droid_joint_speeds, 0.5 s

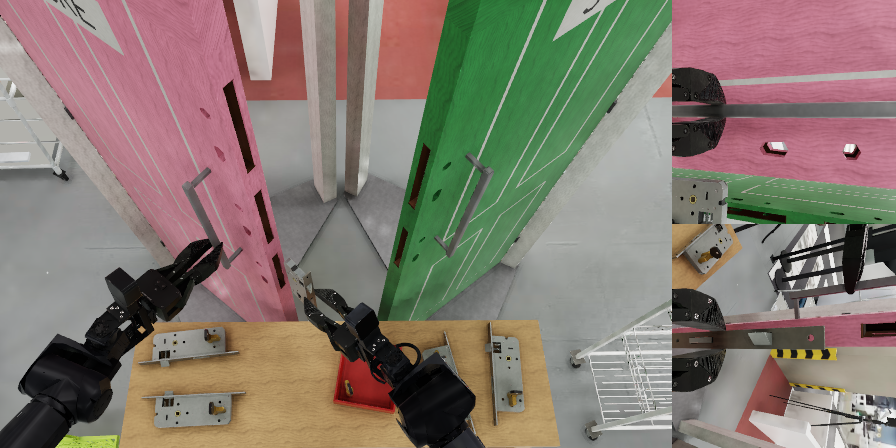R joints -6 -15 31 -100 -11 26 10, 507 39 81, 70 61 -38, 66 -75 0, 20. L joints -31 62 -57 -89 61 -15 -16, 578 219 202, 75 -64 -17, -65 -76 0, 14. Camera 149 -3 1148, 44 -1 -90, -4 -100 0

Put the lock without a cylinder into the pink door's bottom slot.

[0.00, 0.00, 0.00, 0.00, 0.00, 0.00, 0.00, 1.00, 0.00, 0.00, 0.00, 0.00, 0.00, 0.00, 0.00, 1.00]
